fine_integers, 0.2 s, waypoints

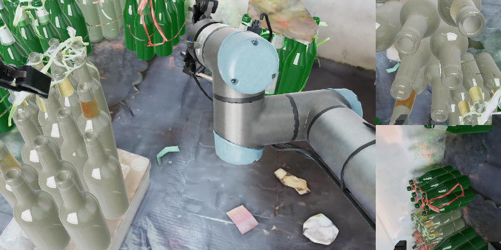R 603 87 416, 81 38 -45, -52 9 -85, 87. L 374 341 426, 50 -1 -87, -1 100 -2, 87. Camera -4 1 850, 63 9 -77, 16 -99 2
60341,8683,41606,-15679,13651,-5101,8701,37431,34113,42566,-219,26172,-168,8704

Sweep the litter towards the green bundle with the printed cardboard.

69203,2504,38284,-14934,13486,-6148,8760,37433,34117,42569,-220,26172,-166,8708
